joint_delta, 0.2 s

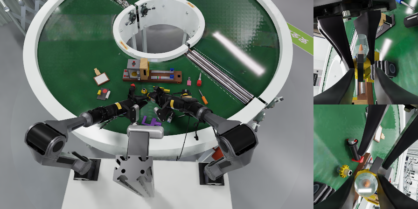R joints 31 91 -45 -72 -27 -35, 313 -6 137, 46 75 -48, 23 42 88, 28. L joints -28 86 -32 46 -37 38, 292 32 141, 54 -78 -33, -48 4 -88, 25. Camera -145 -39 921, 47 1 -88, 4 -100 1

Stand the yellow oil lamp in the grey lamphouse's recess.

R500500500500500500472 L494502491502496501499
